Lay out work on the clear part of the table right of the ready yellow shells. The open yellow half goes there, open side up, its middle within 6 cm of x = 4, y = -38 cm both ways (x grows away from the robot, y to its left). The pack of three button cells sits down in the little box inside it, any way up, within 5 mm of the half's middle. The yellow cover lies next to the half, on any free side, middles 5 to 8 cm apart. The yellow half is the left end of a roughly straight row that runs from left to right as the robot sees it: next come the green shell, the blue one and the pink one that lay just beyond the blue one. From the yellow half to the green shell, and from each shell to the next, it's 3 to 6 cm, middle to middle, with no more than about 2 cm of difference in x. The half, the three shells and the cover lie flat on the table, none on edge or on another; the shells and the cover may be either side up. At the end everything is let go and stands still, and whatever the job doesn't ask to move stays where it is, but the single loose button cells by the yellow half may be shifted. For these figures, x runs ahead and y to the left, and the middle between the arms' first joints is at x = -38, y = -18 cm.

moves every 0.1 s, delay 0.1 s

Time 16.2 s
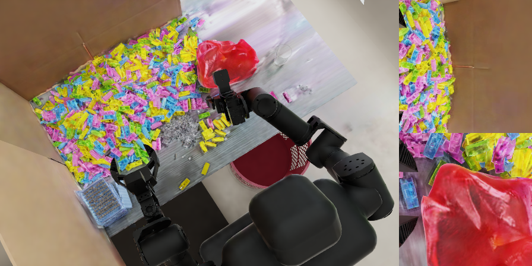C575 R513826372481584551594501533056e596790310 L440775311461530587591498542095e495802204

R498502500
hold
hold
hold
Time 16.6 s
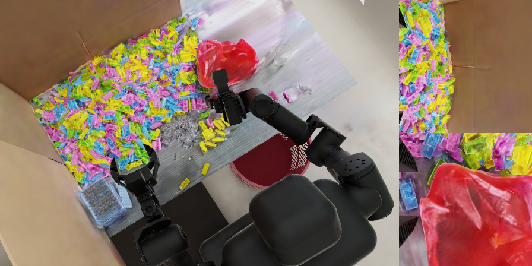C575 R512826372483584552595500531056e596789311 L440775311461530587591498542095e495802204

R500504501
R499507503
R499506502
R500504502
R499504502e505495508
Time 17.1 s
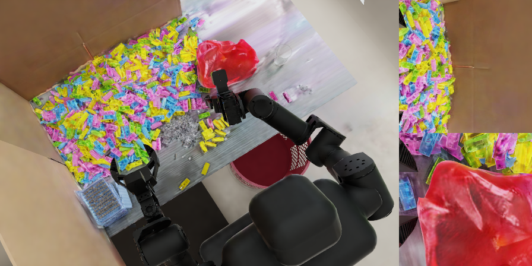C575 R512828373483584552595500531056e596789311 L440775311461530587591498542095e495802204

R500506502e506494509
R501506504
R500506503
R501504503
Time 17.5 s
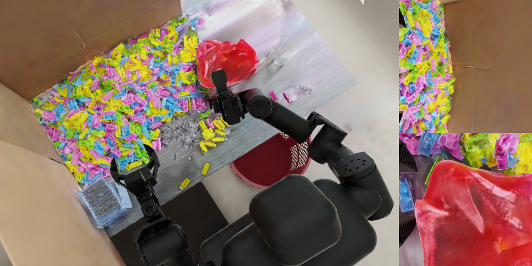C575 R511830374483584552595501531056e597788313 L440775311461530587591498542095e495802204

R501503502500500500480
R501501501500500500480
R501501501500500499484
R502501501500500499491e503497505
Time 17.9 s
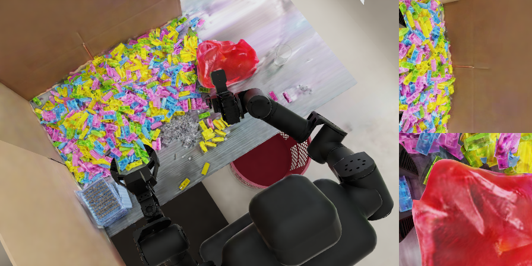C575 R511831374483584552595501531046e597787313 L440775311461530587591498542095e495802204

R501500500500500500491e504497504
R502500501501500500491
hold
hold
